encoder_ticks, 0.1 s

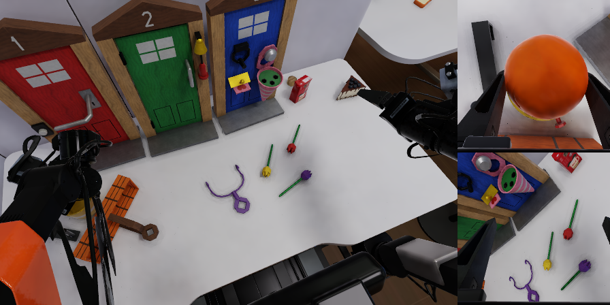R joints 0 68 -61 24 2 47, 281 -321 272, 87 2 -49, -34 -70 -63, 93. L joints -12 112 -84 39 41 -56, 396 368 115, 40 57 -71, 81 -59 -2, 68. Camera 66 70 677, 46 -16 -88, -34 -94 0
2047,2824,1348,2317,2076,2577,93,1917,3323,1095,2496,2514,1414,68

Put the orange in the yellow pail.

2047,2824,1348,2317,2076,2577,94,1914,3321,1125,2460,2519,1418,27
